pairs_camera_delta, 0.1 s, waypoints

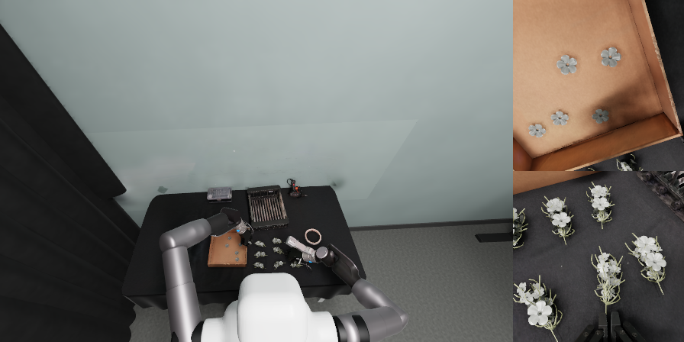R 161 464 1263, -66 20 73, 44 -69 58, 3. L -37 399 1251, 25 70 67, 38 -71 60, 19. Camera 1277, -1 -65 -76

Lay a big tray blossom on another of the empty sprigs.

R: position x=+0 y=+0 z=+0 rotation rx=-0.3 ry=-0.2 rz=-0.2 grip=-3 | L: position x=+22 y=+4 z=-1 rotation rx=-0.3 ry=-0.6 rz=-0.9 grip=-7
